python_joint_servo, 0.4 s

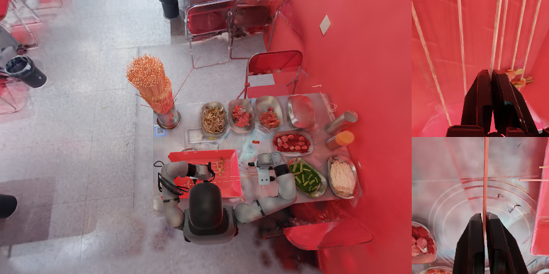R joints -108 -92 95 8 -6 -80 73, 207 -266 174, -7 -13 -99, 4 99 -13, 2. L joints -114 27 -106 -14 80 -51 -18, 226 -16 63, 22 -19 -96, 97 -1 23, 2. Camera 32 9 1161, 35 -1 -94, -5 -100 -1
right.servo_j([-1.884, -1.614, 1.664, 0.135, -0.100, -1.401, 1.283])
right.gripper.move(0.002)
left.servo_j([-1.997, 0.477, -1.857, -0.251, 1.399, -0.889, -0.313])
left.gripper.move(0.002)

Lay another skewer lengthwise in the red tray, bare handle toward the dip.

right.gripper.move(0.000)
left.servo_j([-1.989, 0.477, -1.866, -0.245, 1.397, -0.887, -0.329])
left.gripper.move(0.000)
